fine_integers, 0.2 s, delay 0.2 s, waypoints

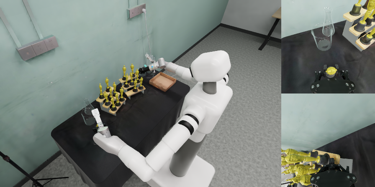R 707 -238 155, 73 52 -45, -2 -64 -77, 0. L 559 388 102, 73 -28 -63, -37 -93 0, 28. Camera -118 752 1115, 45 -57 -69, -78 -62 0
70701,-23842,15451,-21188,4546,-9058,0,55885,38817,10170,26524,-5039,12689,2793

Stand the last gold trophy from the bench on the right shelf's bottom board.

70635,-23879,15322,-21205,4575,-9036,0,55855,38555,10671,26410,-5082,12807,0
